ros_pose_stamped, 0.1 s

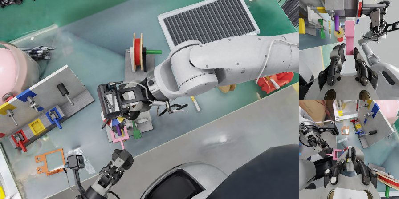R 392 -4 257, 29 76 -58, 93 -36 -1, 7. L 287 36 193, 28 -96 -1, 1 -1 100, 23. Camera 224 2 891, 20 -16 -97, -62 -78 0
right_pose: {position: {x: 0.3922, y: -0.0044, z: 0.2571}, orientation: {x: -0.735, y: -0.500, z: -0.376, w: 0.263}}
right_gripper: {position: 0.0074}
left_pose: {position: {x: 0.2870, y: 0.0363, z: 0.1931}, orientation: {x: 0.703, y: 0.104, z: 0.099, w: 0.696}}
left_gripper: {position: 0.0230}

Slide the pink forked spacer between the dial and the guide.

right_pose: {position: {x: 0.3923, y: -0.0041, z: 0.2566}, orientation: {x: -0.735, y: -0.499, z: -0.376, w: 0.264}}
right_gripper: {position: 0.0000}
left_pose: {position: {x: 0.2888, y: 0.0363, z: 0.1937}, orientation: {x: 0.703, y: 0.105, z: 0.099, w: 0.696}}
left_gripper: {position: 0.0000}
